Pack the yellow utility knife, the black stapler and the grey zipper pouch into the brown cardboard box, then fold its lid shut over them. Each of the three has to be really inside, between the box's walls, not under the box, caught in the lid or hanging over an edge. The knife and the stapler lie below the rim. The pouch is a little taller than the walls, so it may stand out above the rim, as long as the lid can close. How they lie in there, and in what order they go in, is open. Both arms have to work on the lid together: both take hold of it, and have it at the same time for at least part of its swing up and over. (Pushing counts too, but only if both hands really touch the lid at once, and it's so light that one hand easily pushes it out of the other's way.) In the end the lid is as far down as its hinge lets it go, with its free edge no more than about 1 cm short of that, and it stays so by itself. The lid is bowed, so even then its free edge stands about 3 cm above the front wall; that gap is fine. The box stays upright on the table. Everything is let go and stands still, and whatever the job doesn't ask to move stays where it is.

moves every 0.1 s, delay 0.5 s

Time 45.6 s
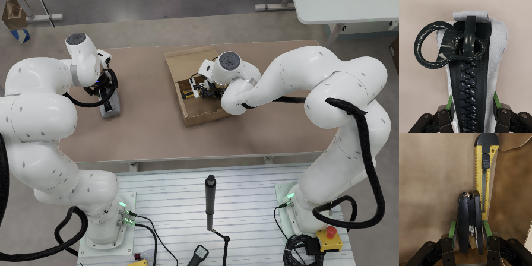C564 R514778440488595530466467588046e587652351 L396778437501600500596499530060e399648337

hold
R501489498 L500492500
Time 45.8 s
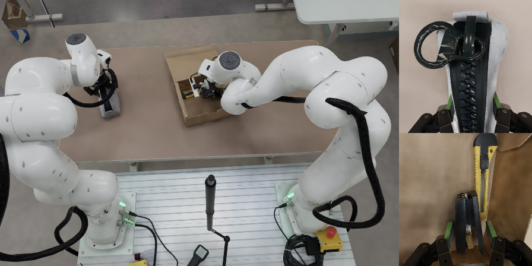C564 R514778440488595530466467588053e587652352 L396778437501600500596499530060e399648337

R501479496 L500483500
R503461491 L501469500500506500490
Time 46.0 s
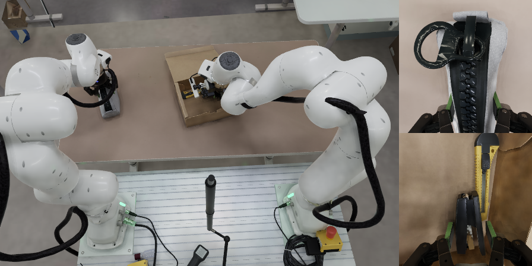C564 R514778440488595530466468588052e587652352 L396778437501600500596500530060e399648337

R504453488 L502460499499511500490
R505457489497507504500 L514453496498521500490
R503466491496513508500 L526449495497529500490
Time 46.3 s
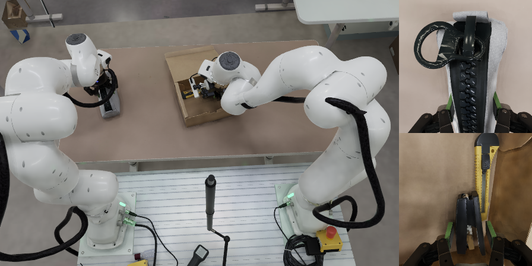C564 R514778440488595530466468588052e587652352 L396778437501600500596500530060e399648337

R502483498492525515485 L545455493498529499490
R502492501488536520485 L553466491498526499490
